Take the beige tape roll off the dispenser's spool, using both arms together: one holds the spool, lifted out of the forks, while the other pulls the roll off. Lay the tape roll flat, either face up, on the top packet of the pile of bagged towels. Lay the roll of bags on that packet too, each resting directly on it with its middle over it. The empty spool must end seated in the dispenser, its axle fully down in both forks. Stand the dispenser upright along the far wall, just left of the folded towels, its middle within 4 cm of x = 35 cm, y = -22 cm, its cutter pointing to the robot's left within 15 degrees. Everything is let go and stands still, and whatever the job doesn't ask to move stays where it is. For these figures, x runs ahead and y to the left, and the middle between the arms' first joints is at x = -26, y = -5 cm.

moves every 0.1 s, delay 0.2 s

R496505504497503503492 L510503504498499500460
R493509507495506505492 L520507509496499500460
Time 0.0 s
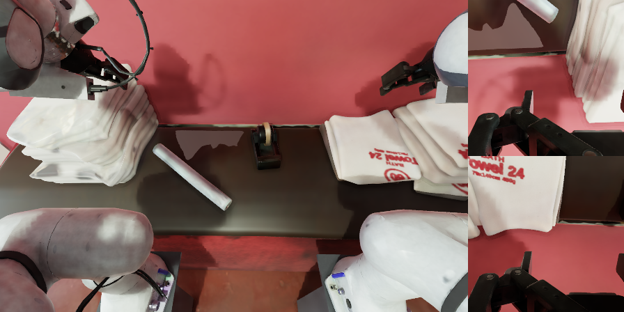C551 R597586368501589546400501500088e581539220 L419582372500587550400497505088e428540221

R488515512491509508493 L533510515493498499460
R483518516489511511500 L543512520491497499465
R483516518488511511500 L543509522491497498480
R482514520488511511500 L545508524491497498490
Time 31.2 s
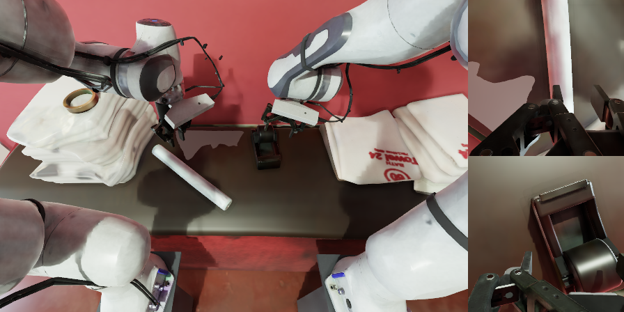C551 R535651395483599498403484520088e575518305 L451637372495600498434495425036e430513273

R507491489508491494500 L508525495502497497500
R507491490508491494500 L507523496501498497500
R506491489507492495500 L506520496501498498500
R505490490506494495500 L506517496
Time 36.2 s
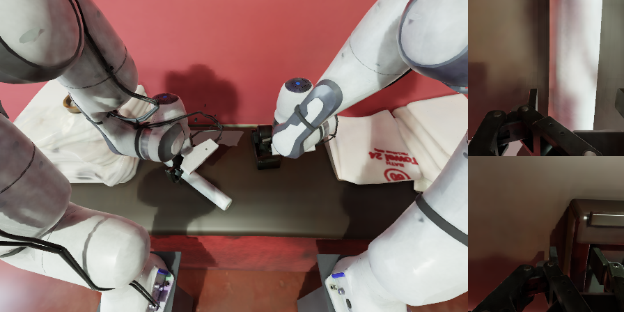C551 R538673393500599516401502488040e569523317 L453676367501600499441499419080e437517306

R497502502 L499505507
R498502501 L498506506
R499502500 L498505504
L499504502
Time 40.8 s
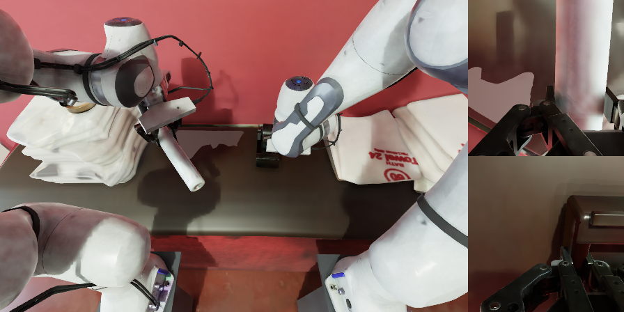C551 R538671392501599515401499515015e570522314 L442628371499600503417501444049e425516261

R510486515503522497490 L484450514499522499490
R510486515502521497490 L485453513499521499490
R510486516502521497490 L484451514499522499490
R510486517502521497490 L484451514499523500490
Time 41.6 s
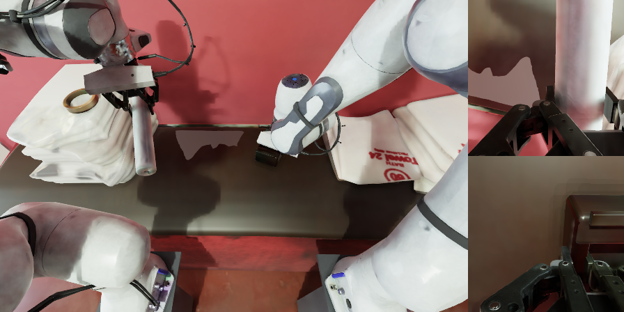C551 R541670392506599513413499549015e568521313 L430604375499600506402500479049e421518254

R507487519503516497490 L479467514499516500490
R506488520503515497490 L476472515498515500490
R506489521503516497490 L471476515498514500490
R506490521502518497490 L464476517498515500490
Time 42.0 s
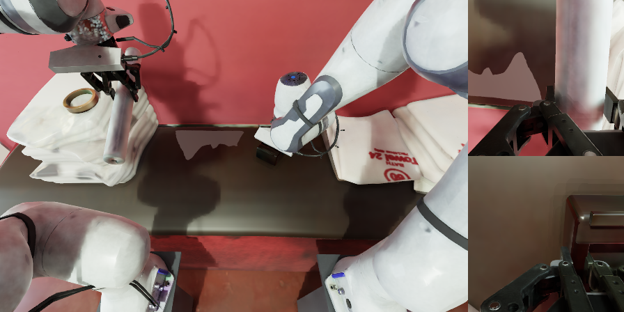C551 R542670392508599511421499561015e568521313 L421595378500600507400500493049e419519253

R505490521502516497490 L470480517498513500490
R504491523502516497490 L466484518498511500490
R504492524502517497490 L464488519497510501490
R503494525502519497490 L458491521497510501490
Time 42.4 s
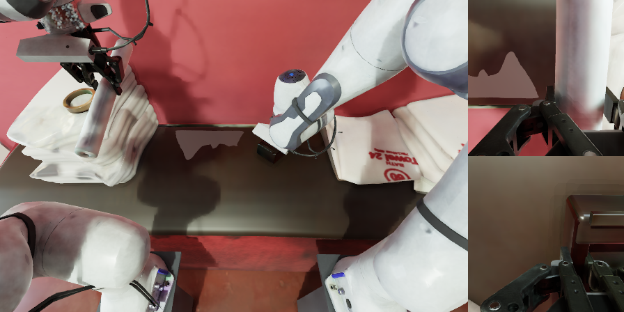C551 R543669393510599510430500571015e568521313 L411590379501600508400501503049e418519253

R503495524502517497490 L464493521497509501490
R502497526502517497490 L461494522496508501490
R502498527502518497490 L458494523496508502490
R502498528502520497490 L453495524497508502490
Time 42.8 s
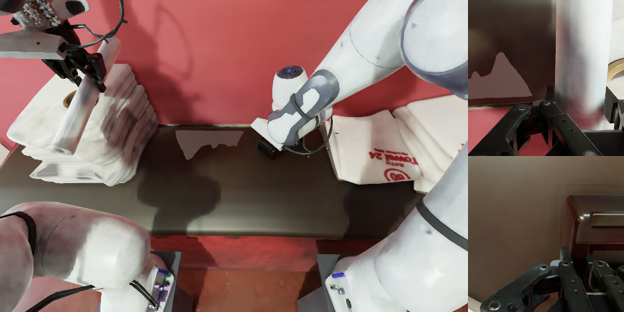C551 R543668395512599509440500580015e567522313 L400589380503600509400502509049e416518255

R502498526502517497490 L460495522497507503490
R502498527501517497490 L458495523497507503490
R502498527501518497490 L456495523497507503490
R503498528501519497490 L450494525497508503490
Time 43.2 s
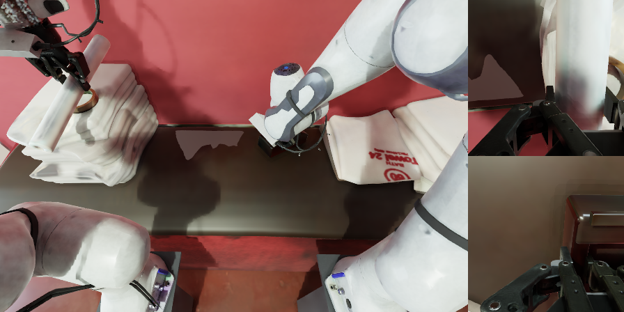C551 R543668397513599507452500587015e566523314 L389589382503600508401502514049e415517260

R503498527502516496490 L457495524498507503490
R503498527502517496490 L456495524498507502490
R503498527502518496490 L455495525498507502490
R503498527502520496490 L451495527498507502490
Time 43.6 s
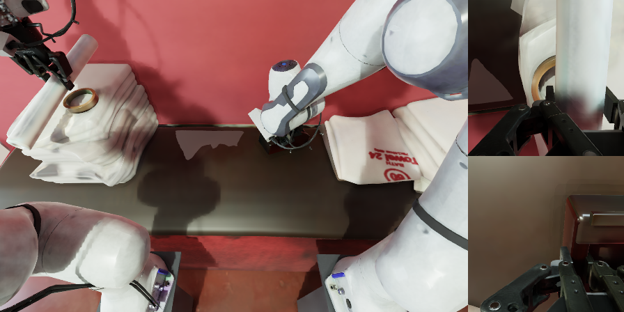C551 R542668400514599504464501593015e565524316 L377589383503600507402501518049e415516265

R504498526502517496490 L461495527499506501490
R504499529501518496490 L464504529499506501490
R504499532501519496490 L468512529499506500490
R504499533501519496490 L470516529500506500490
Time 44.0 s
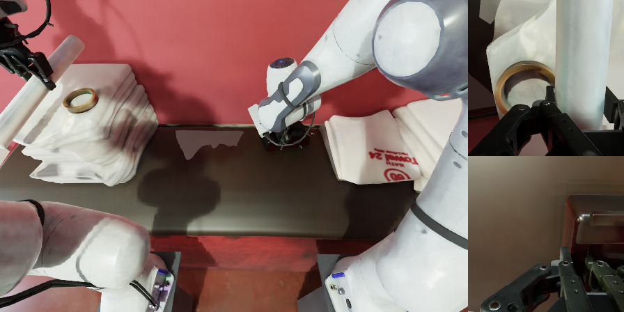C551 R542668402514599502477501597015e563525318 L364590384501600506403500522049e415515271

R504501539502517496490 L478519526500505501490
R504503541502514496490 L487518524500504501490
R504504541502512496490 L494516523500503501490
R505505539501511495490 L499515521500503500490
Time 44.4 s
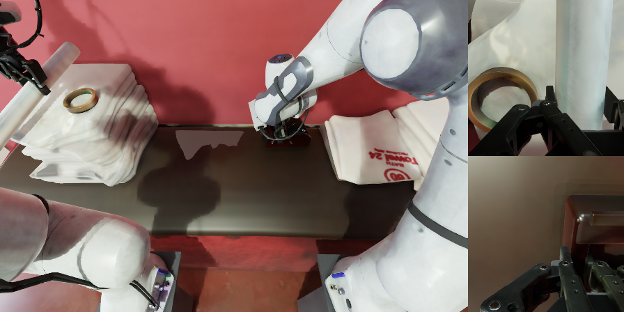C551 R541669407514599500491501600015e561528321 L357596386501600506403500525049e415514278

R506503532501509495490 L499510519501503500490
R507504528501507495490 L498507517501503499490
R508505525502506496490 L498505517501503499490
R509507524502506496490 L497505517501503499490
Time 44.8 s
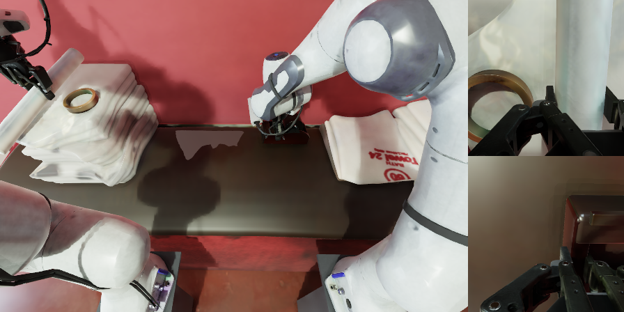C551 R540670412514599499496502600015e559531324 L357600387501600505403500525049e416514280

R509509524502506496490 L497506517501503500490
R510511523502505496490 L497507518501503500490
R510512522502505496490 L498509518501503500490
R511511521502504496490 L497506517501503500490
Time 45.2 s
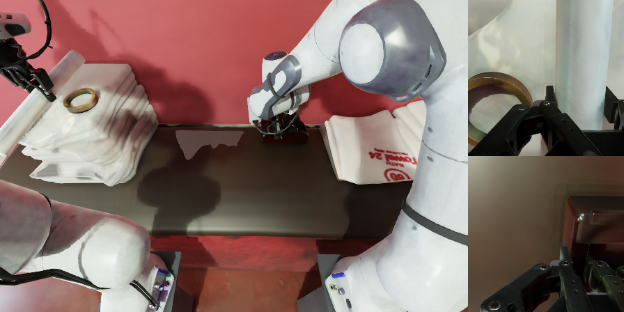C551 R540671413514599499497502600015e559532326 L357602387501600505403500525049e416514281

R511509520502504496490 L497505517501503500490
R511507520502504496490 L497504517501503500490
R511506520502504496490 L497504517501503500490
R511506520502504496490 L498504517
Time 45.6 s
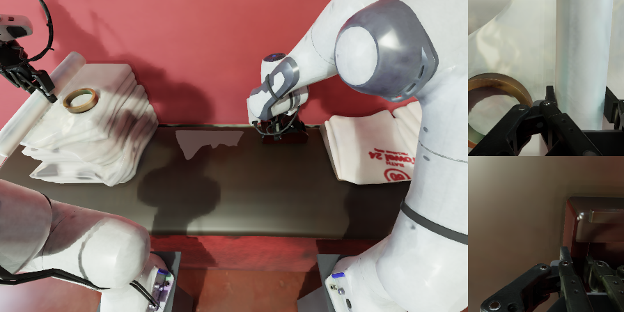C551 R540672413514599498497502600015e558533327 L357602387501600505403500525049e416514281

R511505520502504496490 L497504517
R510504518502504497490 L497502514
R508502514502503497490 L497501510
R505501509 L498500505
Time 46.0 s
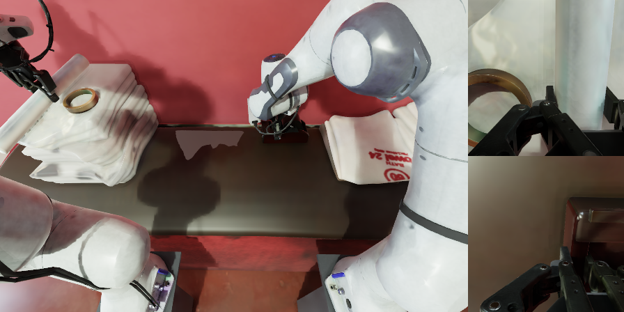C551 R541674416516599499500501600015e557534328 L357603390502600507404500527049e416514283

R502499504
R501499502 L501499498
R501499501 L501499496
L501499495
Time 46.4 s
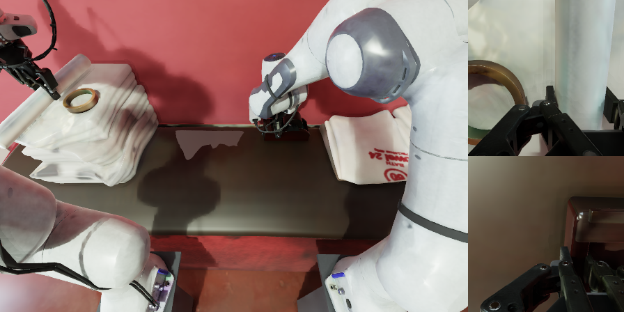C551 R542674418516599499502500600015e557535329 L356604392501600506404499528049e417514287

L501499495
L501499495
L502499495
L502499495
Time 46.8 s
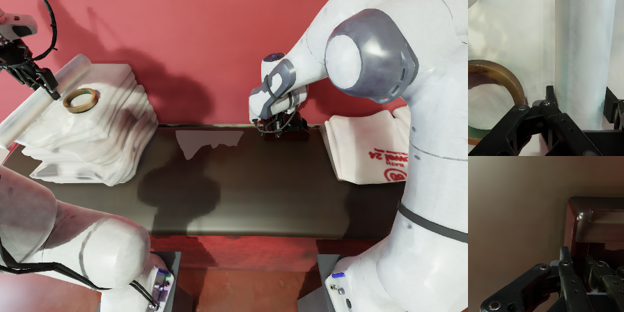C551 R542674418517599500502500600015e556535329 L356604392501600506404499528049e417514287

L502499496
R500499499500499500525 L502499496500500499518
R500499499500500500525 L502499496500500499518
R500499499500500500525 L502499496500500499518
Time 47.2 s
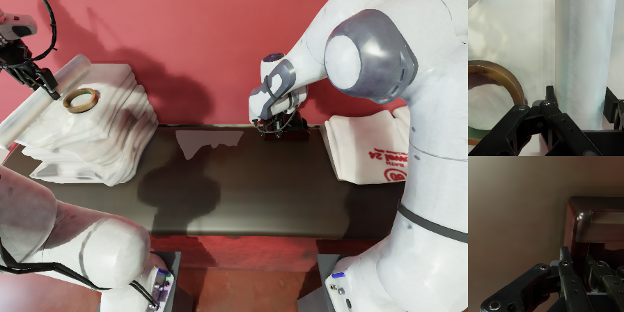C551 R542674418518598500502500600015e556536329 L356604392501600506404499528049e417514287

R499500497499500500514 L502499497500500500515
R496494494 L502490498
R495486493 L501481499
R493471493 L503463498
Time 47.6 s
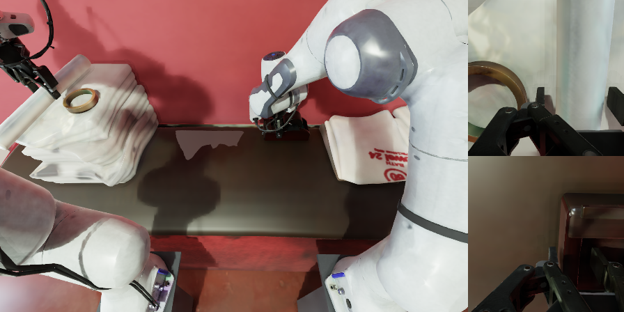C551 R543673420518598501501499600040e556535329 L357602391502600506404500528067e416514285

R492456493 L504447498
R494440489 L509438495
R497431485 L513436491499499503500
R503431480 L513446491499499503500
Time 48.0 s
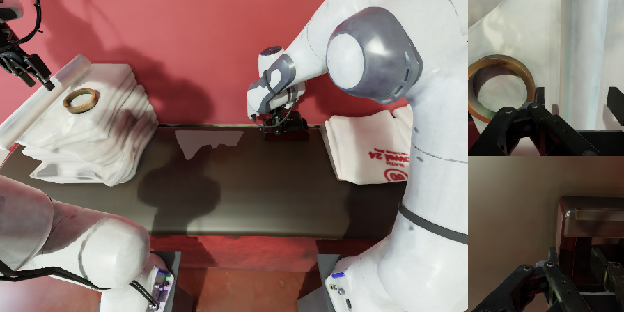C551 R540665420519598500501499600040e557533326 L359589390504600507404502529067e416514281

R507436476 L512457492499499503500
R508454476 L506477496498499503500
R507472477 L502491499498499504500
R505485479 L498501502498498504500
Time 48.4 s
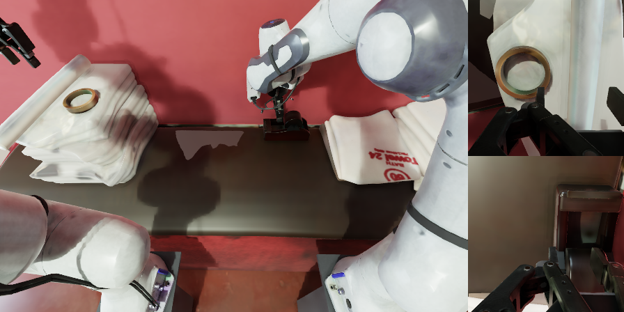C551 R541646419519598501501499600040e562526319 L363573387505600508404502529067e416514276

R504491481 L498505503497498504500
R503491483 L498505503497499504500
R502490484 L498505503498499504500
R502491485 L498505504498499503500
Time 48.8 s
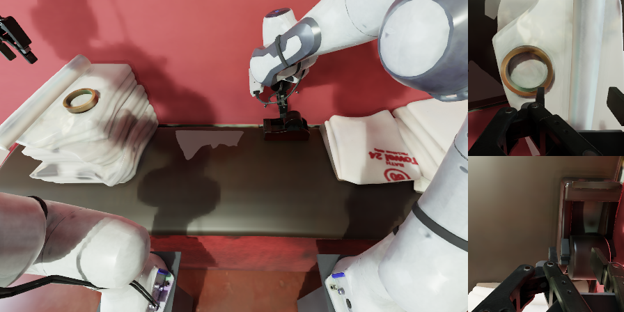C551 R542643417519598500501499600040e564523315 L363572386504600508404502528067e416514275

R501492485 L498505504
R501494486 L497505503
R501495486 L497504503
R502496486 L497502502
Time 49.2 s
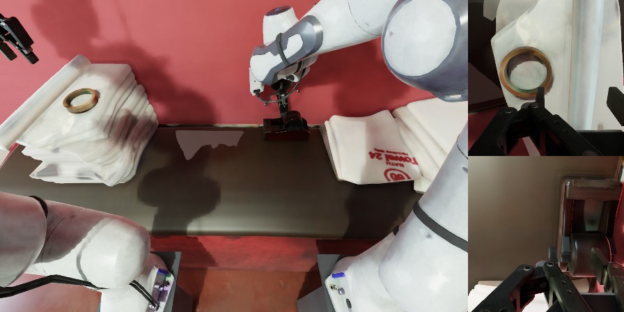C551 R542641417519598500501499600040e565523314 L364573387502600506404500528067e416514275

R502496486 L497500502
R501496488 L497499502
R501496491 L498498502
R500497495 L499498501
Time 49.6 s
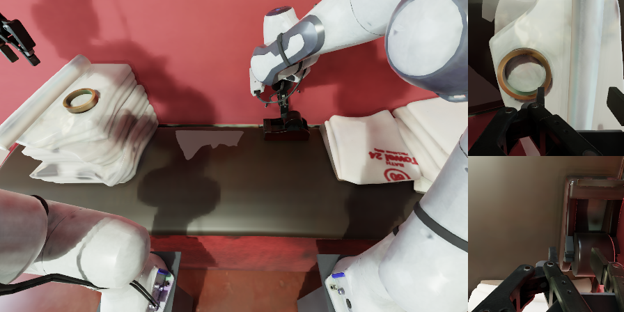C551 R542641414518598500501500600040e565522313 L363574387502600505404500527067e416514276

hold
hold
R499502502
R499502503
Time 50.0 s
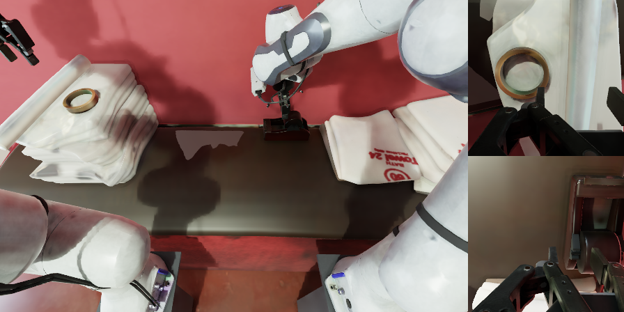C551 R543640412518598499501500600040e567521311 L363574387501600506404500527066e416514276

R499502503
R499502503
R499502503
R499502503
R499502503
R499502503
R499502503
R499502503
R499502503
R499501503
R499501503
R500500502
hold
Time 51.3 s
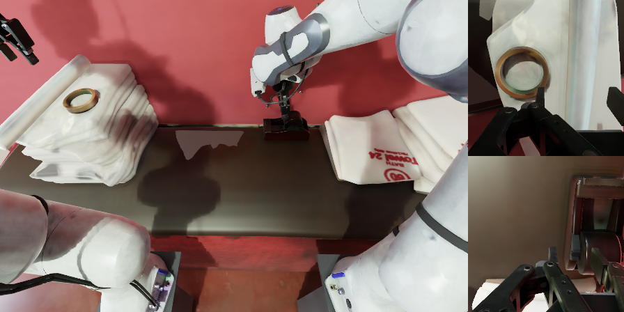C551 R542640413518598499501500600040e566521312 L363573387501600506404500527066e416514276

hold
hold
hold
hold
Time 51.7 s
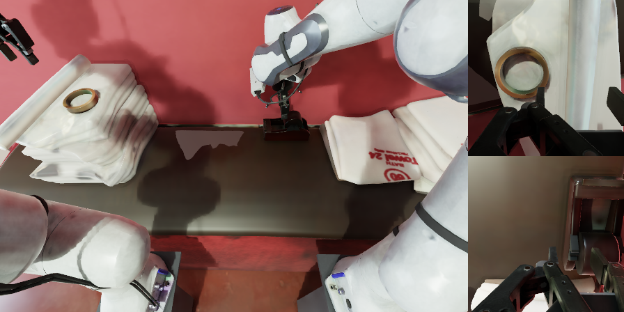C551 R542641413518598499501500600040e566522312 L363573387501600506404500528066e416514276

done
